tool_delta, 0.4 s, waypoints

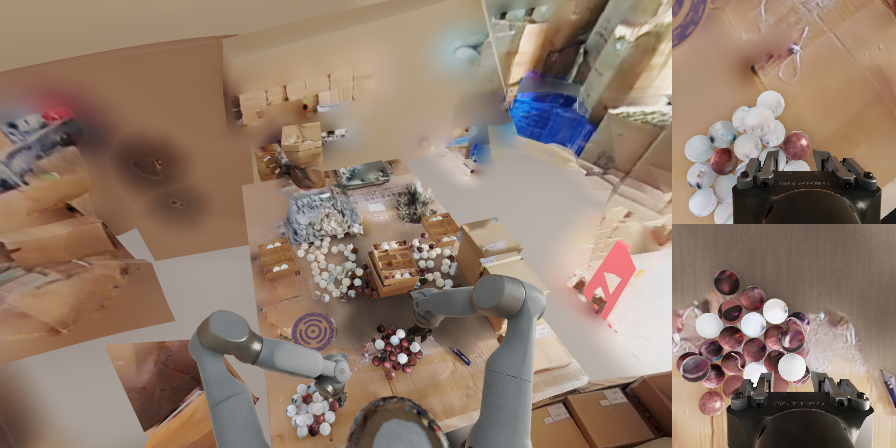R 282 1223 553, 0 100 0, 97 0 24, 45. L -38 1254 351, 0 100 1, 90 0 -44, 41. Camera 1310, -2 71 71, 100 2 0

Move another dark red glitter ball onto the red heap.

R498500500500500501501 L499502529500500504501
